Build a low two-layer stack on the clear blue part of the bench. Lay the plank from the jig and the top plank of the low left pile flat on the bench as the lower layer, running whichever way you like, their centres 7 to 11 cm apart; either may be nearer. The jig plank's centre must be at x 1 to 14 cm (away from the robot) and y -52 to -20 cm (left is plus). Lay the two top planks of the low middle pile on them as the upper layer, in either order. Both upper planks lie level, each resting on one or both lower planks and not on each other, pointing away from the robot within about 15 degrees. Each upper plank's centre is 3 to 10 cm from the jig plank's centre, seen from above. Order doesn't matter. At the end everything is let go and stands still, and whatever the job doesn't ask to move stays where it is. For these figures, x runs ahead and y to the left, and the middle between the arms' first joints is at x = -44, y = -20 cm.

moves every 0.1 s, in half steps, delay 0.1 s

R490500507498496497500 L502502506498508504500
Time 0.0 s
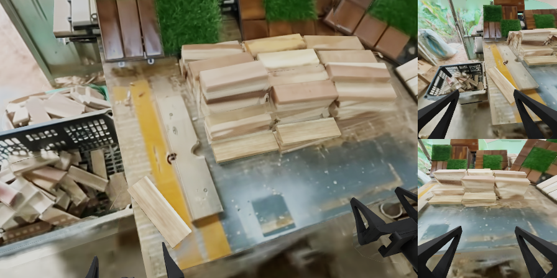C562 R594623286478538590597500524099e632618172 L483622260481538590598502520099e498618140

R479502509497492492500 L508502512495518508500
R471498519497486488500 L500504514493528514500
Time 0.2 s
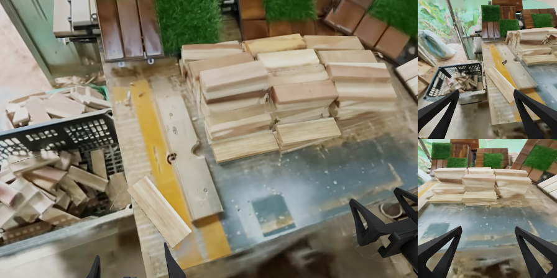C562 R593624287477540589597498525099e632618173 L483622260484539591599505516099e495618140

R469498522496480483500 L500504519492534517500
R476498525498480482500 L499504520491536520500
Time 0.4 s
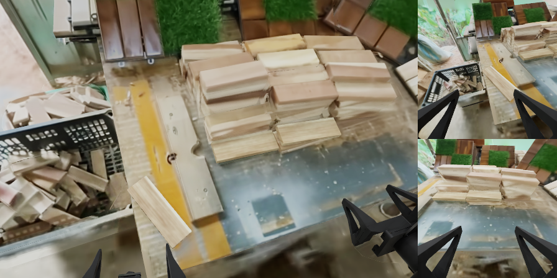C562 R588623289472543586594493534099e634618178 L484622262495541591599513500099e486615142

R478500524497480481500 L502508518490536518500
R474502522494480480463 L501508516490536518472
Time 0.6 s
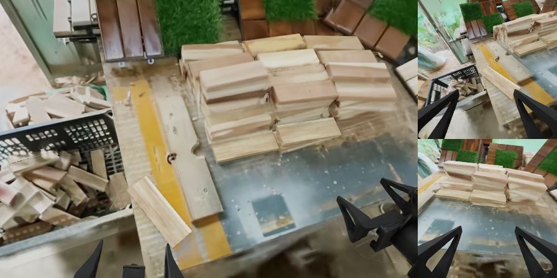C562 R585624290468547583590489541092e636617183 L484623264504544590597519486093e478613144

R475498524497480481463 L501508516489536517472
R476498525498480482477 L499508517489534517484
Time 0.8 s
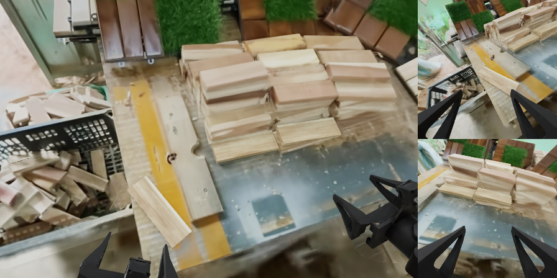C562 R583623291466549580587485546065e637616186 L485623265511547588594522476070e473610146

R478502524497480481500 L499506517490534518500
R478502524494482480500 L501508516490534518500
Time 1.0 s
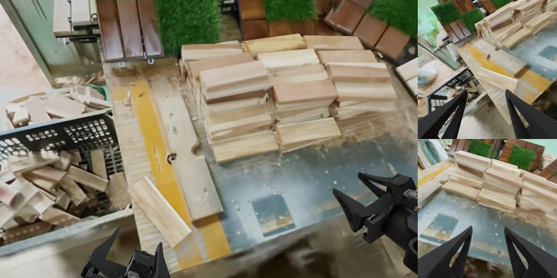C562 R580624293463552577583481553061e638615191 L486624266519551584589528464069e466607149

R476500522495482482500 L498510516489534517500
R475498524496480483500 L499508517489534517500
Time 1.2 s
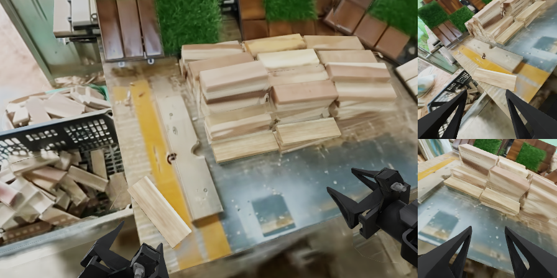C562 R577624295461556573578477559061e639614196 L486625267526555579582531452070e461603154

R476502522495480482500 L496508517490534518500
R476502522495480482500 L496506517492536517500
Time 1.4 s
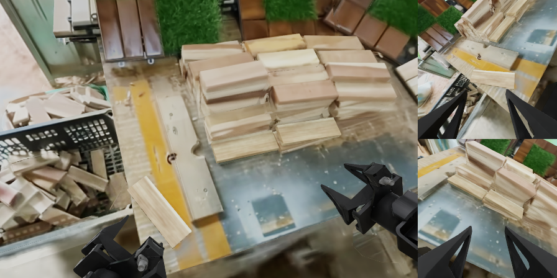C562 R574624297460561568570472566061e640612203 L487625269534560572570535438070e455598160

R474502522494480483500 L494510516489534517500
R475502524494480483500 L489510517489532519500
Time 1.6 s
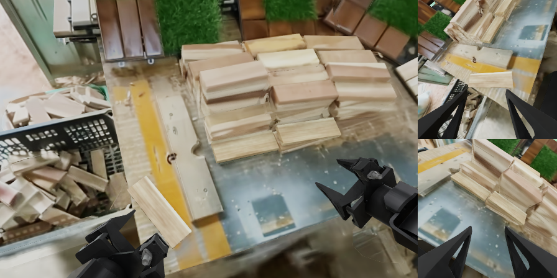C562 R571624298458564565564470571061e639610207 L488625270539563567562536430070e452595164

R478500524496482483500 L492510517490532518500
R479502523496482483500 L494510516489534519500
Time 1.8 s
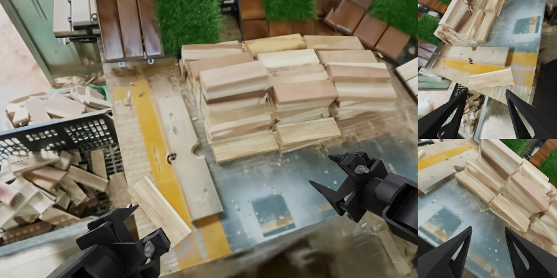C562 R568624300458568560555467576061e639608214 L488626272543569558547538420070e449590172

R478504521494482483500 L494510516489534519500
R478502524494482483500 L492506517490532518500
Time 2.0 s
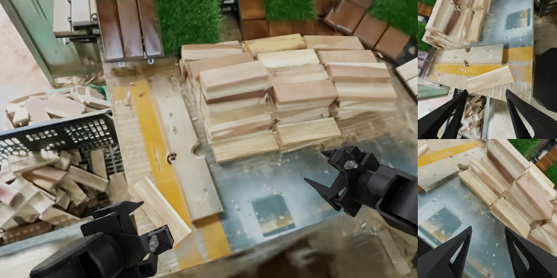C562 R565625301458571557550466580061e638606218 L488626273545573552537538415070e448587177

R478498524494480483500 L493508514490532518500
R478502524494480483500 L492510513489532519500
